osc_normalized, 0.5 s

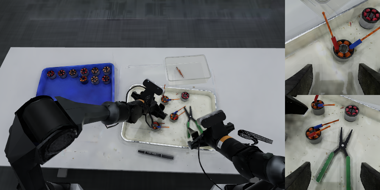R 219 -189 77, 65 29 -70, 41 -91 1, 67. L 336 -38 45, 52 -43 -74, -64 -77 0, 60. Camera -7 -8 718, 49 3 -87, 1 -100 -3

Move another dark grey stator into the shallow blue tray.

[0.000, 0.000, 0.000, 0.000, 0.000, 0.000, -0.37, 0.002, -0.075, -0.046, -0.013, -0.001, -0.019, -0.21]
